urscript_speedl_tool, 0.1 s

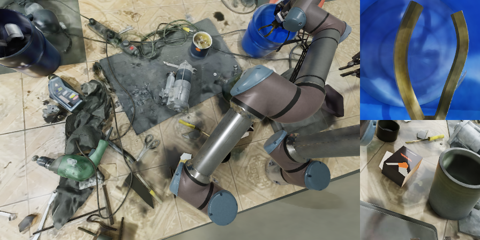R 734 484 323, -68 72 -12, -48 -31 82, 23. L 600 628 683, 18 93 34, -58 -18 79, 30. Camera 781, 11 97 20, 99 -11 0

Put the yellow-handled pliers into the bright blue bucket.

speedl(in_tool([0.000, 0.000, 0.000, 0.00, 0.00, 0.00]), a=5) # right
rq_move(190) # right
speedl(in_tool([0.043, -0.020, 0.156, 0.11, 0.13, -0.01]), a=5) # left
rq_move(255) # left
